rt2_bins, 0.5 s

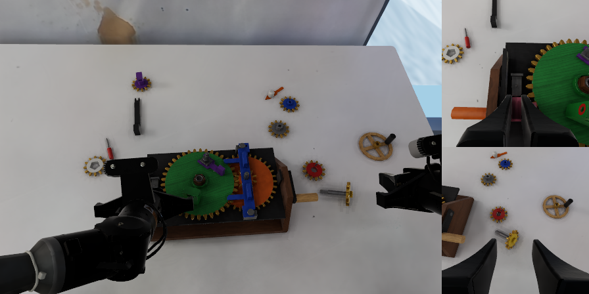R 239 -315 197, 65 13 -75, 20 -98 0, 39. L 245 121 114, 64 4 -77, 6 -100 0, 10. Camera 2 4 683, 52 -3 -85, -2 -100 2

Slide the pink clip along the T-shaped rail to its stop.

0 128 128 128 128 128 128 154 133 130 128 129 126 129 255
